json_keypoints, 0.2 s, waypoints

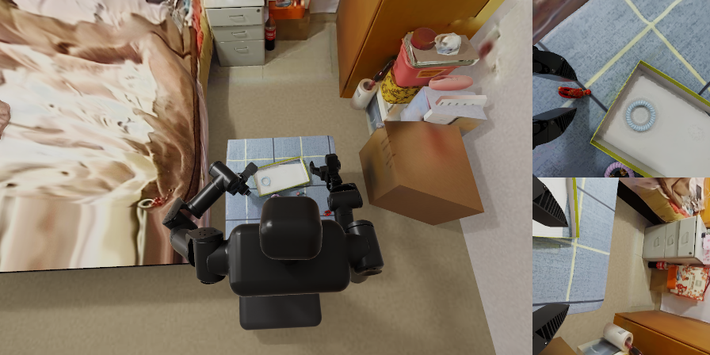R 471 -234 165, 79 10 -60, 14 -99 2, 94. L 364 161 53, 13 -12 -98, -71 -70 0, 37. Camera -38 59 1440, 32 -1 -95, -5 -100 -1
{"right": {"points": [375.9, -246.0, 236.5, 463.2, -177.0, 163.7, 479.4, -290.2, 165.7]}, "left": {"points": [348.9, 175.9, 170.9, 344.1, 141.2, 52.7, 384.4, 181.3, 52.9]}}

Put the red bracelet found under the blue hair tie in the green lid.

{"left": {"points": [348.9, 177.4, 168.8, 343.7, 143.2, 50.5, 383.8, 182.4, 50.8]}}
